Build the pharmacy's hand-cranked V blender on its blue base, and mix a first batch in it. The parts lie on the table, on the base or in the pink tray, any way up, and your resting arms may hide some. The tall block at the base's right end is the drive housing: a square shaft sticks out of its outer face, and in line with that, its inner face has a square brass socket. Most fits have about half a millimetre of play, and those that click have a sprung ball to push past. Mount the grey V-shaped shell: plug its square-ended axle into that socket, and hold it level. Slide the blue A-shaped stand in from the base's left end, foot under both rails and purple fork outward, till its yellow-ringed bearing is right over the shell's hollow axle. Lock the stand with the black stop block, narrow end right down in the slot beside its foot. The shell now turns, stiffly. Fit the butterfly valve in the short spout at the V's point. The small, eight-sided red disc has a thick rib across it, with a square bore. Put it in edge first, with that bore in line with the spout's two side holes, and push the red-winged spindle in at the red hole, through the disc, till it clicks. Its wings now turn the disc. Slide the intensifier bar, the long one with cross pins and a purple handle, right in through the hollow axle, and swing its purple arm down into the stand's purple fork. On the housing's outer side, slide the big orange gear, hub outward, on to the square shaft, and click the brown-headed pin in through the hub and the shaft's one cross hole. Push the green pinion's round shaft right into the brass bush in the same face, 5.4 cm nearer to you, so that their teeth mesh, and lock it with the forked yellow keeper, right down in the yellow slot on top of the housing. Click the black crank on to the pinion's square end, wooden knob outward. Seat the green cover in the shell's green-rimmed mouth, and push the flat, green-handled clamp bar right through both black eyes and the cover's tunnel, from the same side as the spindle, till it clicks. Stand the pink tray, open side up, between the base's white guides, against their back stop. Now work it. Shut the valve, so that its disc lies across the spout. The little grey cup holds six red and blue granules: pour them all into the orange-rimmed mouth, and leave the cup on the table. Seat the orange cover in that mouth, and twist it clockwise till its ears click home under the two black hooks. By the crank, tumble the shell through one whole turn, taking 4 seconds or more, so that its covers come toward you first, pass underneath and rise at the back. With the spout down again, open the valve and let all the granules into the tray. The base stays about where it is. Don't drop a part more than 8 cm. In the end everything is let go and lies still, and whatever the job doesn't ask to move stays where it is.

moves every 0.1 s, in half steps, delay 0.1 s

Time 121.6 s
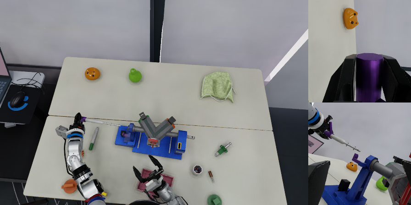C562 R487737309438464570577456546081e541750239 L415740360486528595505404529022e440734277

L533524499
L524508499
L516498502501504506490
L512492504501504506490
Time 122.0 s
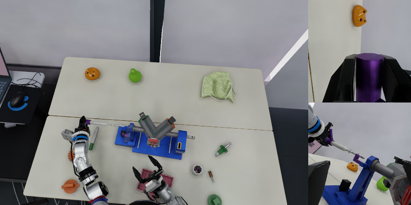C562 R487738308438464570577456546081e541750239 L418744359485529595501404529022e443738276

L514494504499504506490
L514494504499504506490
L514494504501506506490
L512494504501504504490
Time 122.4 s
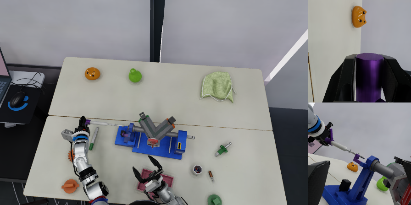C562 R487738308438464570577456546081e540750239 L418743360485529595502404530022e443738275

L508496503
L502496500
hold
hold
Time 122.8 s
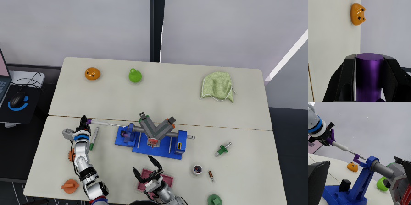C562 R487738308438464570577456546081e540750239 L419742360486528595504404529022e443738276

hold
hold
L504504499
L510504499498498502490
L508502499
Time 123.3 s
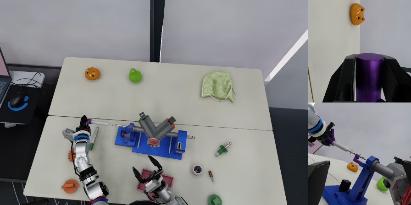C562 R487738308438464570577456546081e540750239 L420743360486528595504404529022e444738275

hold
hold
hold
hold
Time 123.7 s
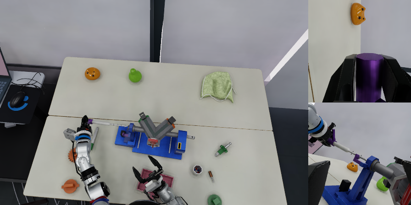C562 R487738308438464570577456546081e540750239 L420743360485529595504405530022e445738275

L502502500
L504502499498500502490
L506502499
L506500499
L510500499
L512500498
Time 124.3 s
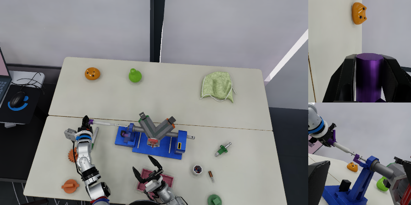C562 R487738308438464570577456546081e540750239 L422743359485530594505405531022e445739275

L512500498
L512498498
L512498498
L514500498
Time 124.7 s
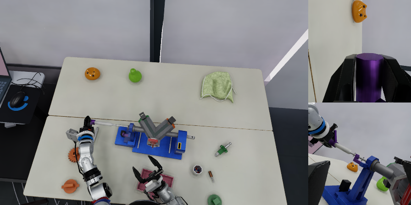C562 R487738308438464570577456546081e540750239 L424743359484530594505405531022e447740275

L512500498
L516500500
L520500501
L526500500
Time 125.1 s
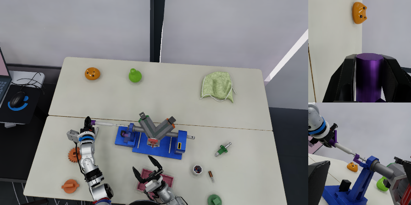C562 R487738308438464570577456546081e540750239 L424743358482529594504405531022e448741274

L530500500500506500490
L500500500500500500490
L500500500
hold
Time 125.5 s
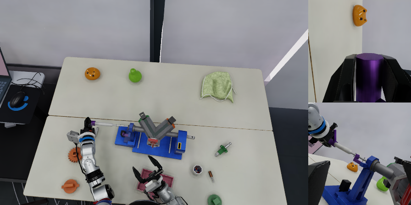C562 R487738308438464570577456546081e540750239 L423743358480530593505405531022e448742274

hold
L504498501
L505498507502506498490
L508498513502510498490
L510498512500508498490
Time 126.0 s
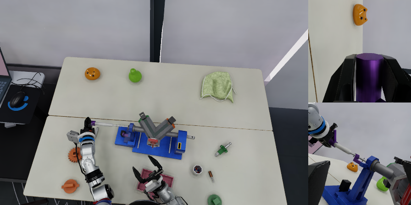C562 R487738308438464570577456546081e540750239 L424743358482529594505405531022e448741274

L513498506
L518498501
L524496501
L528496502
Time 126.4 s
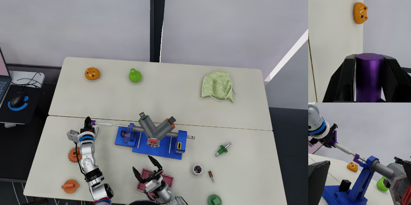C562 R487738308438464570577456546081e540750239 L423743358481530593504405531022e448741274

L534496503502506500490
L500500500500500500490
L500500500
hold
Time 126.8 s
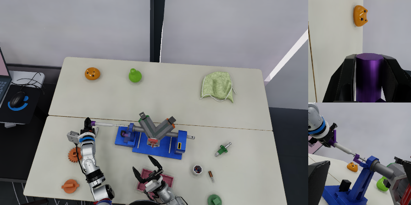C562 R487738308438464570577456546081e540750239 L423743357480530593505405532022e449742274

hold
L504500501
L505500507501504496490
L506502513501508494490
L506502513501508496490
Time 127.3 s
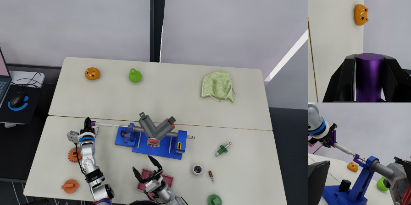C562 R487738308438464570577456546081e540750239 L424744358482531593504405532022e448741274

L511494510504508499490
L514490504506504503490
L516490500
L519490497504500503490
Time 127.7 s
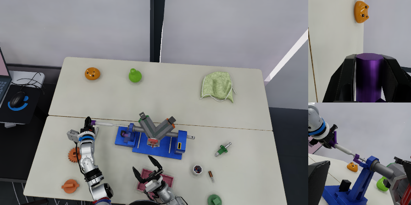C562 R487738308438464570577456546081e540750239 L424744358483530594504405531022e448741274

L524496499500502500490
L530502504496506499490
L500500500500500500490
L500500500
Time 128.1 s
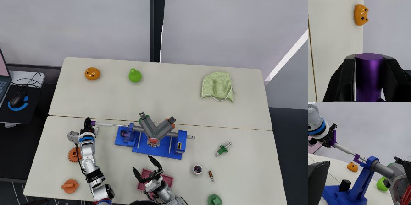C562 R487738308438464570577456546081e540750239 L423744357480531593503405532022e448742274

hold
hold
hold
hold
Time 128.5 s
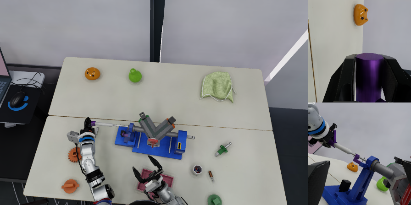C562 R487738308438464570577456546081e540750239 L423743357480530593503405531022e448741274

L499500506500504500490
L494498511498506502490
L490498511498508502490
L487498508
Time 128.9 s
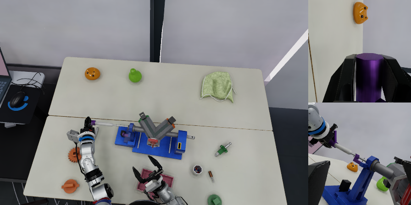C562 R487738308438464570577456546081e540750239 L424743359484531594505405532022e447740275

L487498504
L490496503
L490494501
L490492501
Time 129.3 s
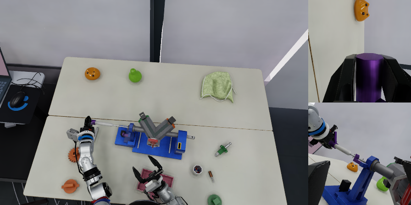C562 R487738308438464570577456546081e540750239 L424744360486531594506405532022e446739275

L490492501
L492494499
L494496499
L496498499
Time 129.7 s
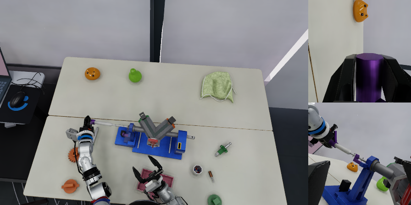C562 R487738308438464570577456546081e540750239 L423743360485530594506405532022e446739275

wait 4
L500502498498502498490
L499506496499502496490
L505502497500502498490
L508498499502502502490
L510496501503502505490
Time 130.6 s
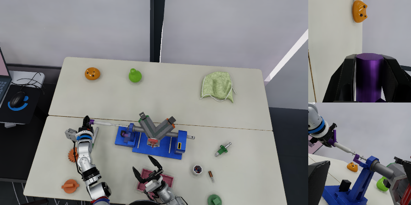C562 R487738308438464570577456546081e540750239 L422742359485529594505405530022e446739275

L511500495501500504490
L512504490499496504490
L512506490
L511508495494500501490
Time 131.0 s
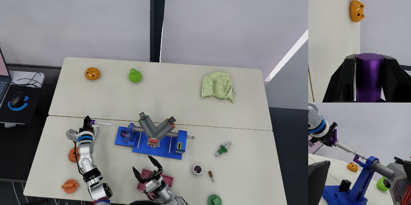C562 R487737308438464570577456546081e540750239 L424742358484528595505404529022e447740274

L512514500492502499490
L514516502490504497490
L516508504494504501490
L520502505495506505490
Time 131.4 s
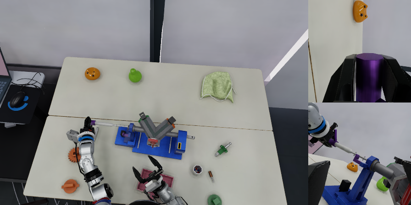C562 R487737308438464570577456546081e540750239 L424743358484531594504405532022e447741274

L520498505497506506490
L520498499499502506490
L523500493501500504490
L523500493504500503490
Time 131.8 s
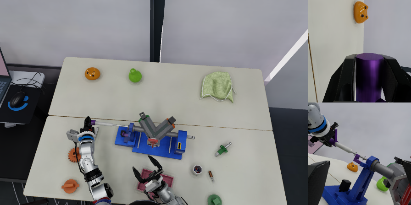C562 R487737308438464570577456546081e540750239 L424742357481531593505405532022e448741274

L500500500500500500490
L500500500500500500490
hold
L502502498
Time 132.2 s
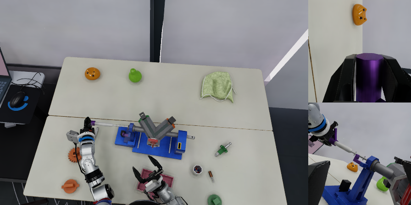C562 R487737308438464570577456546081e540750239 L423741357480530593505405532022e448741274

L506502501
L506504501
L506504499
L508508503498504498490
L507512507498506498490
